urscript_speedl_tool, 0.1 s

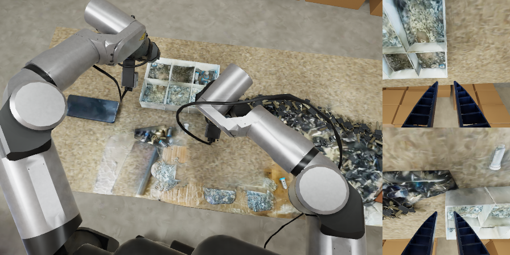R 93 779 375, 5 94 34, -99 0 16, 28. L -135 729 508, 5 94 34, -99 0 13, 28. Camera 845, 2 94 35, 100 -2 0

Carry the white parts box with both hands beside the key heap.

speedl(in_tool([-0.001, 0.001, 0.038, 0.00, 0.00, 0.00]), a=5) # right
rq_move(187) # right
speedl(in_tool([0.006, 0.004, 0.051, -0.03, 0.00, 0.02]), a=5) # left
rq_move(186) # left
